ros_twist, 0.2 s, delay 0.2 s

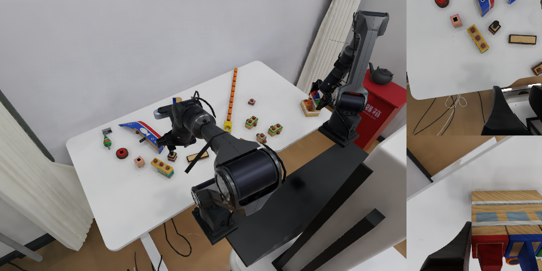R 203 -495 63, 14 23 -96, -85 52 0, 95. L 193 292 297, 33 1 -94, -17 -98 -7, 37. Camera -257 508 932, 53 -37 -77, -57 -82 0

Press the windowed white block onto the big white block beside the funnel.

right_twist: {linear: {x: 0.000, y: 0.003, z: 0.000}, angular: {x: -0.03, y: -0.11, z: 0.01}}
right_gripper: {position: 0.054}
left_twist: {linear: {x: 0.000, y: 0.000, z: 0.000}, angular: {x: 0.00, y: 0.00, z: 0.00}}
left_gripper: {position: 0.036}
